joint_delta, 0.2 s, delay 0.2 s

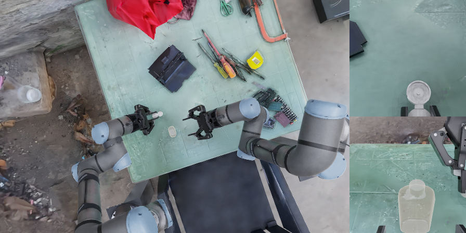R joints -32 -116 -134 30 115 -20, 315 45 104, 0 82 -58, 100 -1 0, 64. L joints -84 -101 -136 -37 50 98, 406 165 42, 0 -65 -76, -100 0 0, 23. Camera 382 38 1694, -1 3 -100, -32 -95 -2

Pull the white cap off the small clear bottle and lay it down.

R493524490485506495499 L501492497509501501477
